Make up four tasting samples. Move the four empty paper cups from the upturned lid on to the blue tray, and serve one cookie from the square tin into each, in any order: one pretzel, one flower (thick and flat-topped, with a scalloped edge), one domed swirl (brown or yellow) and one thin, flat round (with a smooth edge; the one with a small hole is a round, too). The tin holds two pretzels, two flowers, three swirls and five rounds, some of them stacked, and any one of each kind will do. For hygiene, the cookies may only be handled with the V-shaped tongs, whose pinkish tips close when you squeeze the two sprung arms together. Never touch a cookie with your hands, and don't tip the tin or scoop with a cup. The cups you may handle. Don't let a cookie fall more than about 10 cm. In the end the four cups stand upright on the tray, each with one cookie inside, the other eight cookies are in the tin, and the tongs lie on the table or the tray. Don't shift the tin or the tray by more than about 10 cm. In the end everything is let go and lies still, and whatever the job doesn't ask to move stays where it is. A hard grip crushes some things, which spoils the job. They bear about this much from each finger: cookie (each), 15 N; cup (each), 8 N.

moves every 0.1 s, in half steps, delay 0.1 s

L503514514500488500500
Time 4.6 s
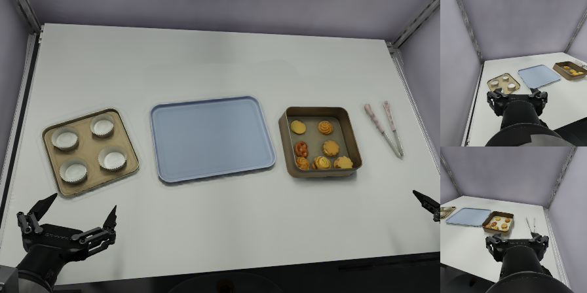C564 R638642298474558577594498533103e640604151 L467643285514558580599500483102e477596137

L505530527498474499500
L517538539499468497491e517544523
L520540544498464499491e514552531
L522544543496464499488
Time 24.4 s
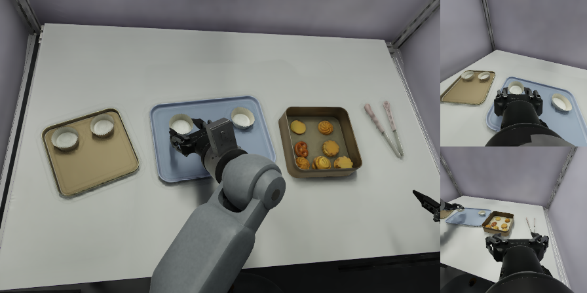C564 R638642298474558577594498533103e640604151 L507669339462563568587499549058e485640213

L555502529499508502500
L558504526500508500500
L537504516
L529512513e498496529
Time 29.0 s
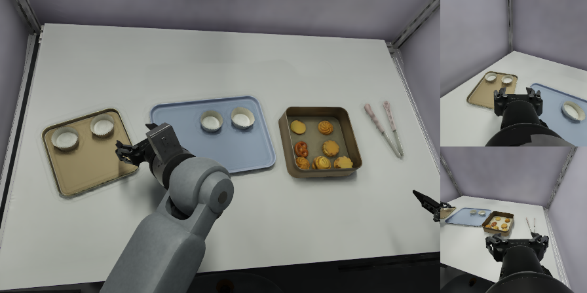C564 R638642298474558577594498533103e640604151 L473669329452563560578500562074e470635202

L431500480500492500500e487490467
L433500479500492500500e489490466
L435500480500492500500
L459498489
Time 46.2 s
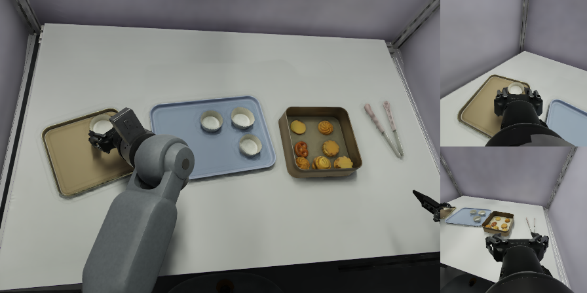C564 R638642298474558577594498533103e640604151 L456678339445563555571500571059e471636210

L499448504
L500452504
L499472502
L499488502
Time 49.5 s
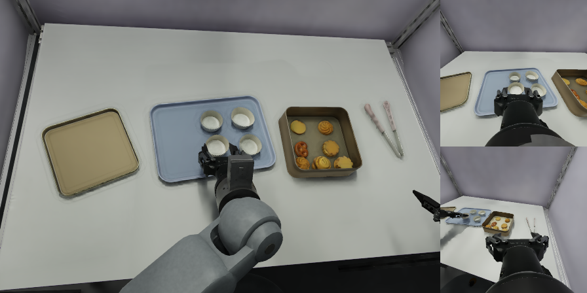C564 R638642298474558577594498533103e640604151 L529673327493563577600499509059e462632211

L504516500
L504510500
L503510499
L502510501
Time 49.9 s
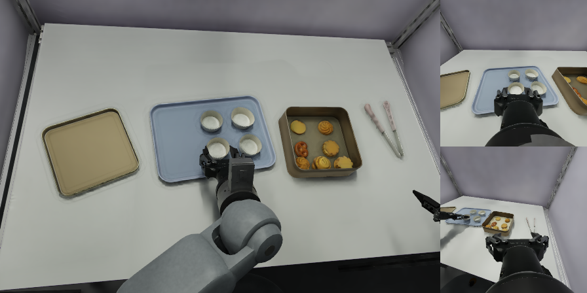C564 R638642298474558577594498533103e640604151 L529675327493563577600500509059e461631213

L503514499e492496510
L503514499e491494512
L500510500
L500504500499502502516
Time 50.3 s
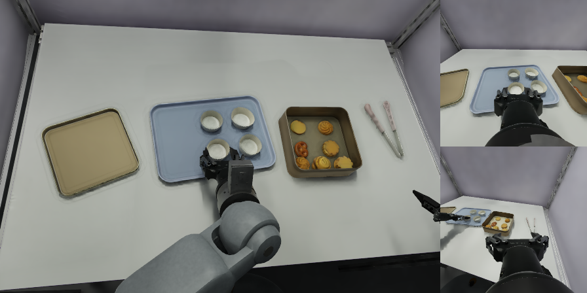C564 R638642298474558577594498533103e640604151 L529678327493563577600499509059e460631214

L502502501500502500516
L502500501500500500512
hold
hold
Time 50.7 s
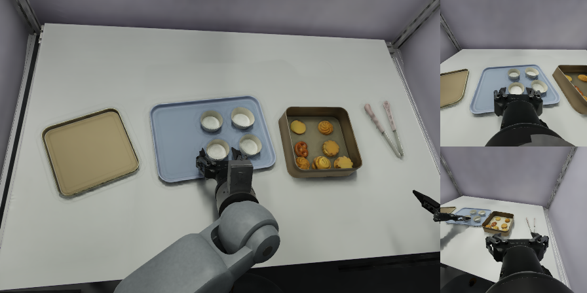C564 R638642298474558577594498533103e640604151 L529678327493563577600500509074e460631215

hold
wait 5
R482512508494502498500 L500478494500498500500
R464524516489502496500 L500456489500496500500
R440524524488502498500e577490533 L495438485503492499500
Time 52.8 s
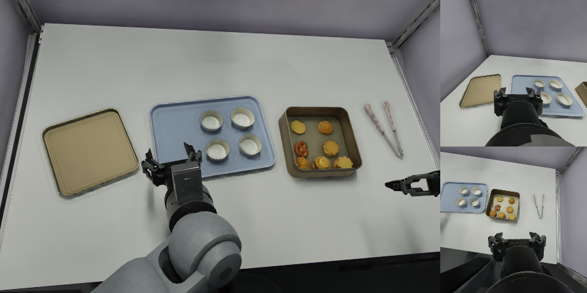C564 R622643298494595532597498524094e699555222 L498659319479560577596500526074e446621200

hold
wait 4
R499496502 L482496497500498500500
R497492501498498499500 L462494492500496500500
R497490503 L444488490502492501500
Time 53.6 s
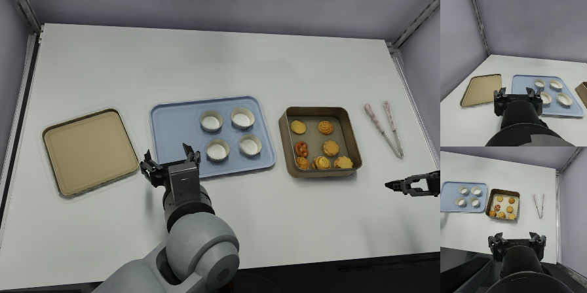C564 R622642298494595531597498525094e698554223 L495659318478560577596500528074e444619197

R499490504 L438488487503492499500
R497492501498498499500 L436486489503492499500
R496492499497496501500 L434486488502492501500e481468461
R497490501 L438486489502494501500e485470460
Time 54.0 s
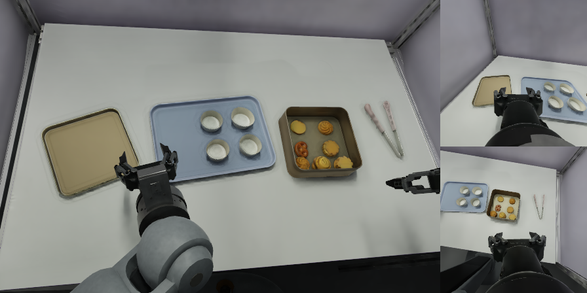C564 R621641299494595530597498526094e698550225 L482656316474559576594499533074e438611192

R500490500498496499500 L437488487502492501500
R499486497498496499500e494448511 L436486489501492503500
R499482497496494499500 L440488488502494501500
R500476496496494499500 L444488490502494501500
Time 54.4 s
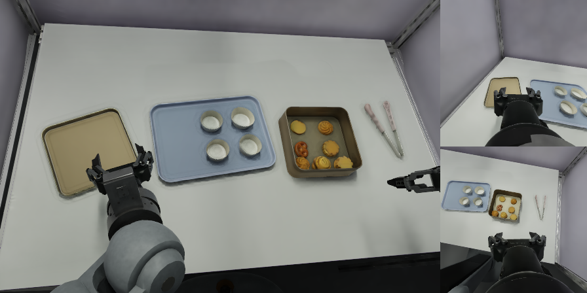C564 R621638298493596528596499529094e697541227 L470654313470558576593499537074e433603186

R501474492496494499500 L449490489501494503500
R507474492494492498500e467384507 L456490492502494501500
R512474492491490496500e453362512 L462492494e495478479
R542480507486494491495 L468492494500496500500e498486482
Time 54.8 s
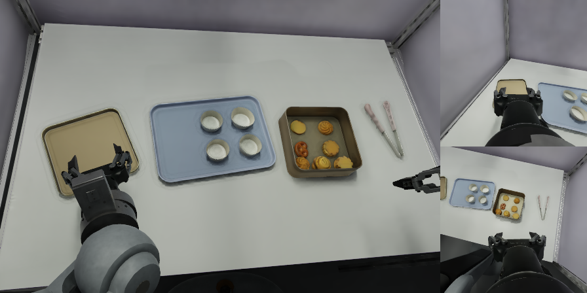C564 R620633296491597523594500535094e690522230 L461652312467558575591499541074e430596182

R557486519480500490495 L472496494
R569498533476506489494e383356567 L486498497
R573506538477506487500e369378587 L494498500
R568518545483506489500
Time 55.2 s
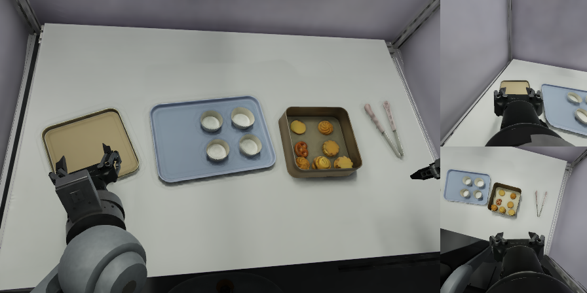C564 R630632301495600508594502534088e674499240 L458651311466558574591499542074e429594180

R563524549488506491500
R547530550496506499500e464496557
R543530555504504501500e472502545
R540534552506504502494
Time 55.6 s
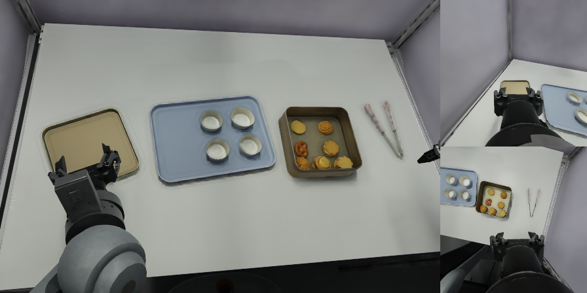C564 R639637311497600505595501531087e663494253 L458651311466558574591499542074e429594180

R536538552508504501494
R529540554507504503495e481516551
R524538554505504504500e465512557
R531538554504504500500
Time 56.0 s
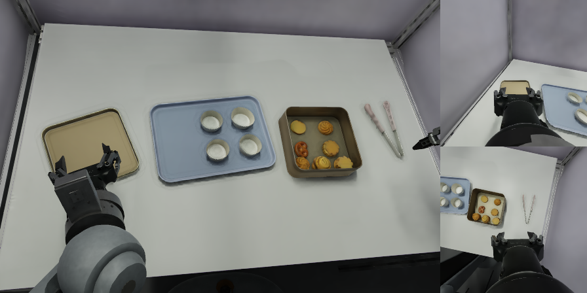C564 R645644322495599510596502529082e661498261 L458651311466558574591499542074e429594180

R529542554506504500500
R522542555507504503500
R522540555507504503500e487532544
R522540555508504501494e483532545
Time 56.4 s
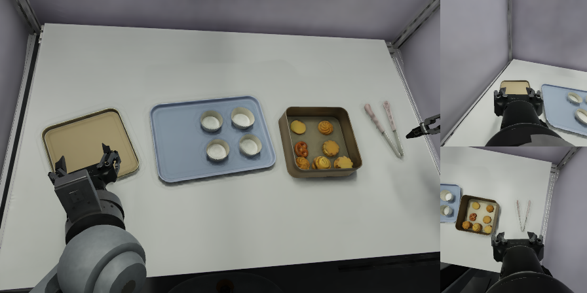C564 R649652334494599516596502527082e660504270 L458651311466558574591499542074e429594180

R527540553509502499494
R525542552508502501494
R521540551507504503500
R514526531
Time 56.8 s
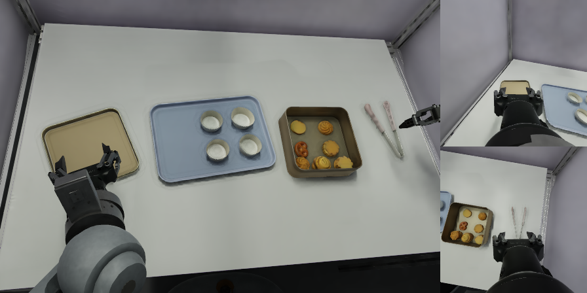C564 R654660344494597522597500526075e659511276 L458651311466558574591499542074e429594180

R511526521504502501500
R507530522506502502500
R509530516
R507526509504502501500
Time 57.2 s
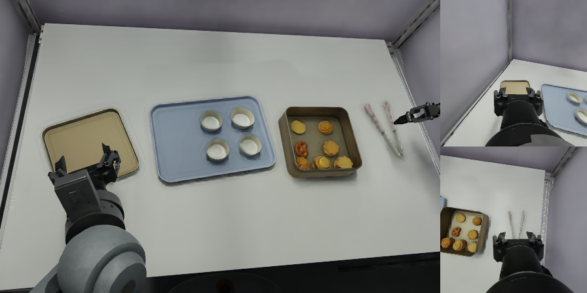C564 R655665348493597524597501525075e660517280 L457651311466558574591499542074e429594180

R503524508
R504524501
R503518503502502501500
R503508503
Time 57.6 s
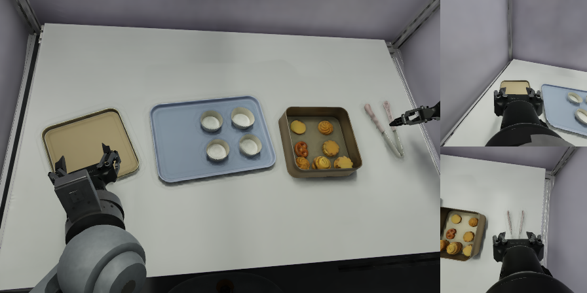C564 R656669350493596526597501524075e660521281 L457651311466558574591499542074e429594180

R502508501
R500510500
R500512500
R502512501502502501500
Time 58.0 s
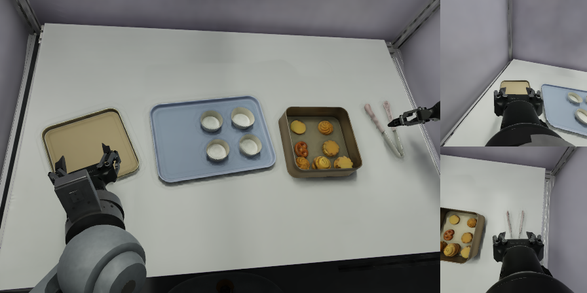C564 R656671350493596527597501524075e661522282 L457651311466558574591499542074e429594180

R502510501
R501506498
hold
hold
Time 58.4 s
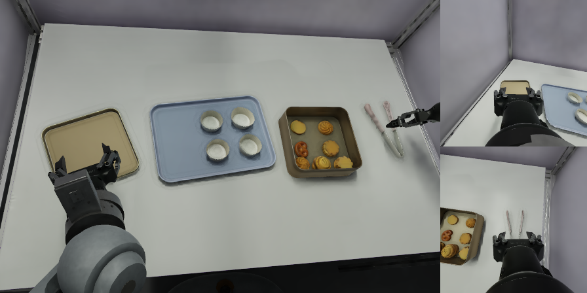C564 R656672350493596528597501523075e661524283 L457651311466558574591499542074e429594180

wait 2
R499516508
R497530520
R495540518500500500493
R495542513502500501493
R499536504500500500492
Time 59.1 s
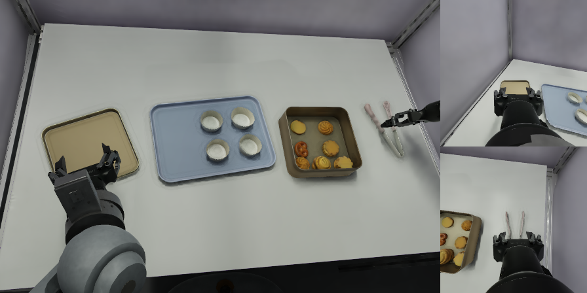C564 R655679353492596528597501523070e660529286 L457651311466558574591499542074e429594180

R500528500
R499512502500500500477
R497504501500500500479
R499500502500500500485
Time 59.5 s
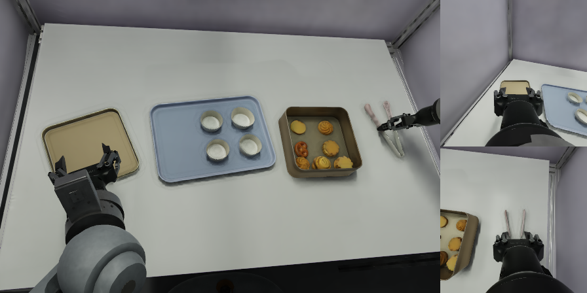C564 R655683353493596528597501523050e659532287 L457651311466558574591499542074e429594180

R499500502500498500495
hold
hold
hold
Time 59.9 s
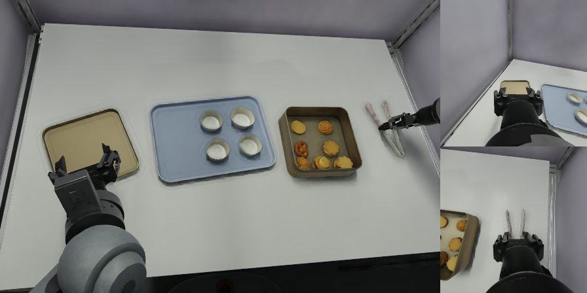C564 R655683353492596528597501523049e659531287 L457651311466558574591499542074e429594180

R500486500500500500507
R500472500
R498456499e517470477
R501452496e521466472
R498458499
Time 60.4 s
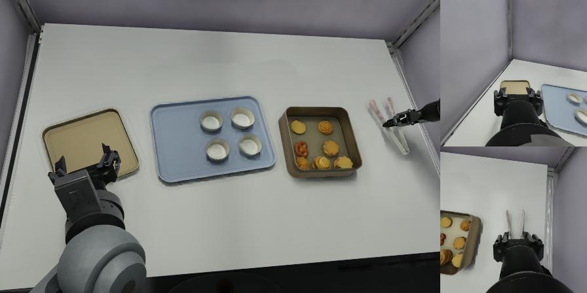C564 R655676353493596528597501523049e661528284 L457651311466558574591499542074e429594180

R496468499
R500486496
R501496496
R501500496
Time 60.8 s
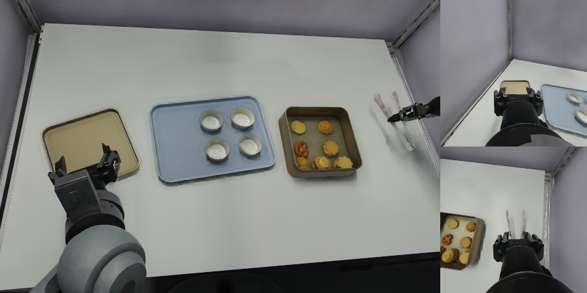C564 R655672354492596528597501523049e662524282 L457651311466558574591499542074e429594180

hold
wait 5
R484490492491494496500
R468480484481486495500
R453468489477480493500
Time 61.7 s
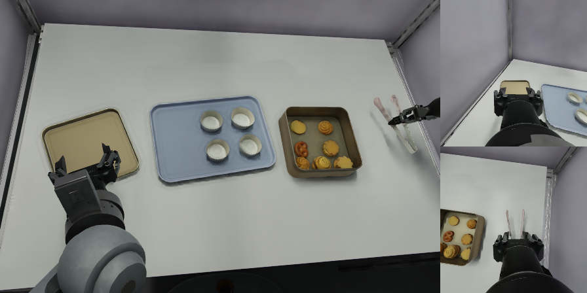C564 R652670350493598520596502527049e658523284 L457651311466558574591499542074e429594180

R455464489474478490500
R453464489475476488500
R455466489475476488500e395476539
R467474490481472488500e399480535
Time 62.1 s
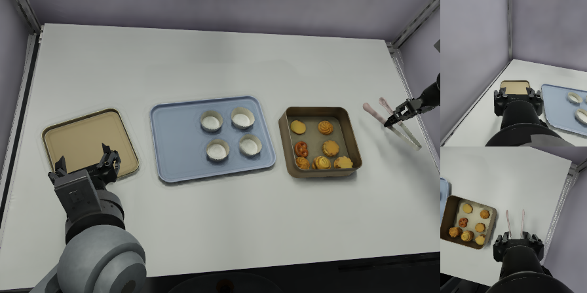C564 R642664345497600499591503542049e646518289 L457651311466558574591499542074e429594180

R486482497489466489500
R497490497494464493500
R497492501497462497500e460494509
R497494501497462497500e461492507
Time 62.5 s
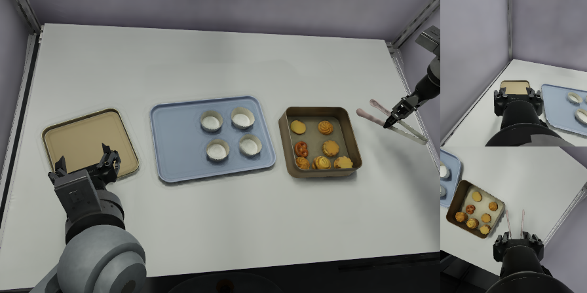C564 R641661344504600493577501564049e634516293 L457651311466558574591499542074e429594180

R499492502497462497500
R495494502499462497500
R495494502499462497500
R490496498497462497500
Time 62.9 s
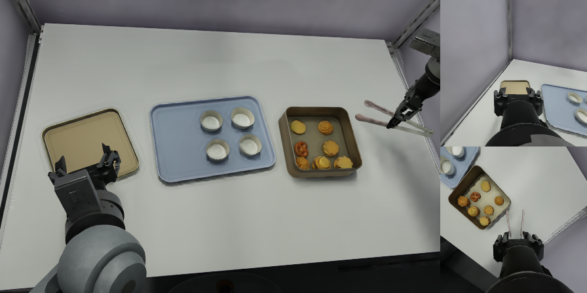C564 R640660345508599493556501583049e629515293 L457651311466558574591499542074e429594180

R491496501497462497500e508496497
R488496498499462497500e518494492
R480496497500464500500
R476496495498462499500
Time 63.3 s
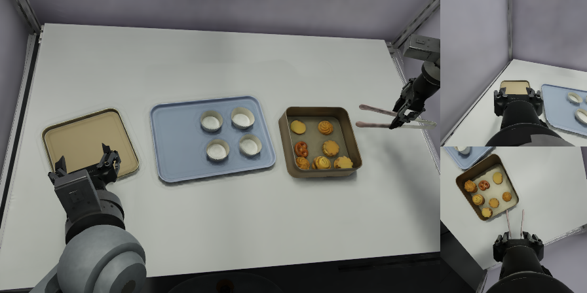C564 R639659344513599495532501595049e629514292 L457651311466558574591499542074e429594180

R478496496499462497500e507492494
R480496497499462497500e515494493
R474498496498462499500
R470498499499462497500
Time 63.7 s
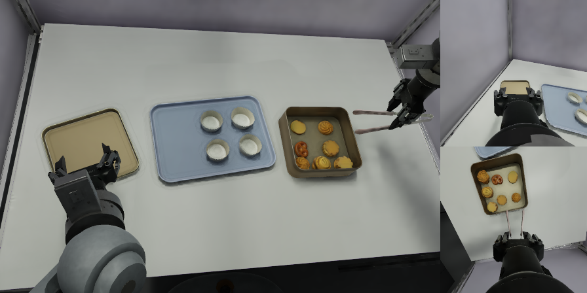C564 R636658344516599498504501600049e630512291 L457651311466558574591499542074e429594180

R470496499501462498500e507494494
R470496499501462496500e517494494
R468498499501464496500
R468496501501462492500
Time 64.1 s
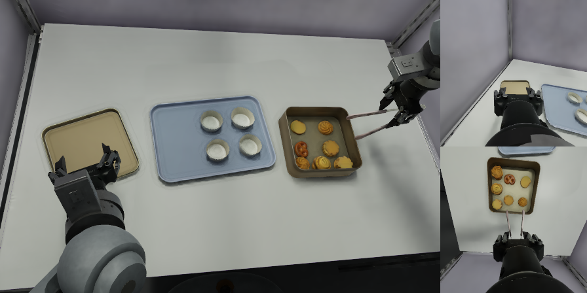C564 R631658345520598504477501597049e629510291 L457651311466558574591499542074e429594180

R471494502502462490500e494494498
R471494504504464489500e506496496
R470494501505466491500
R468494501506464489500
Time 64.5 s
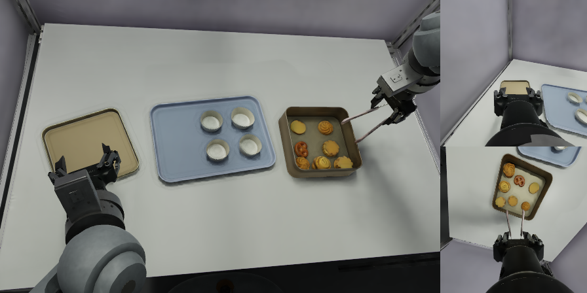C564 R627656346526596513453501588049e628509290 L457651311466558574591499542074e429594180

R470492501507464488500e497494497
R473494498509464486500e511500498
R467496496508466490500
R467498492508466490500
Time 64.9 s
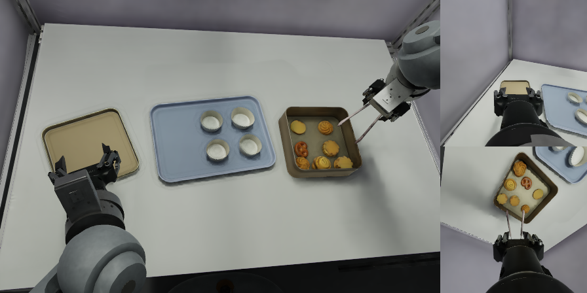C564 R622655347530592526432501573049e626508290 L457651311466558574591499542074e429594180

R469494497510464491500e505498498
R472496489510464491500e520502497
R469498486511466493500
R468498484511466493500
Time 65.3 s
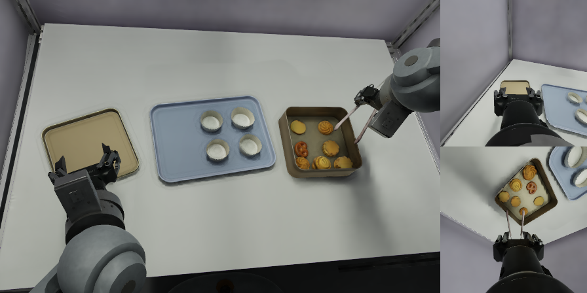C564 R617653347528587540417501556049e626507289 L457651311466558574591499542074e429594180

R475496486511468493500e506502500
R487500489506480496500e525510501
R486504486505484498500
R481500493508480497500
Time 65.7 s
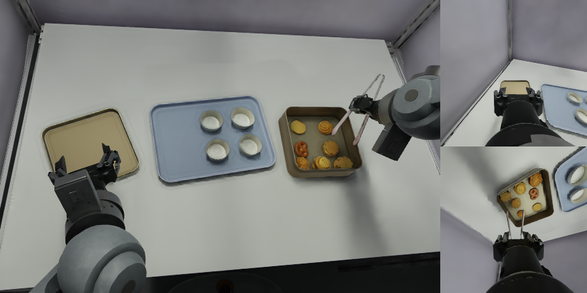C564 R612652346522582553407500538049e628507289 L457651311466558574591499542074e429594180

R485502488503482497500e516508502
R491500490503486497500e528512500
R490500492506488500500
R486502491504488500500
